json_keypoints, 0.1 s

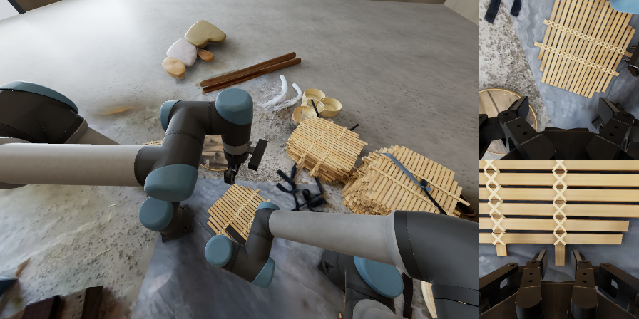R -61 100 25, 0 -1 -100, -47 -88 1, 31. L 189 112 308, -1 0 -100, -99 16 1, 85. Camera -58 41 792, 52 13 -84, 23 -97 -1
{"right": {"points": [-60.4, 101.3, 145.5, -48.4, 123.0, 25.3, -72.7, 77.8, 25.6]}, "left": {"points": [190.5, 111.7, 428.2, 137.3, 120.4, 308.8, 241.0, 103.9, 307.6]}}

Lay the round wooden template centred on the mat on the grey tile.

{"right": {"points": [-60.5, 101.9, 149.1, -48.4, 123.5, 28.9, -72.8, 78.1, 29.3]}, "left": {"points": [229.1, 137.1, 407.2, 176.9, 150.4, 287.8, 278.7, 125.1, 286.6]}}
